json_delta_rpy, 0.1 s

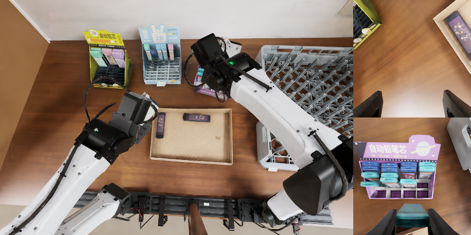R 410 -80 214, 60 -18 -78, -30 -95 -2, 30. L 256 204 186, 54 20 -81, -46 -74 -49, 53. Camera 40 10 750, 37 9 -93, 5 -100 -7

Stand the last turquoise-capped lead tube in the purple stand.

{"right": {"position": {"x": -0.6, "y": -1.0, "z": -1.5}, "rotation": {"roll": -0.3, "pitch": 0.2, "yaw": 0.0}, "grip": 0.21}, "left": {"position": {"x": 1.2, "y": 2.9, "z": 0.1}, "rotation": {"roll": -3.0, "pitch": -1.1, "yaw": 2.9}, "grip": 0.58}}
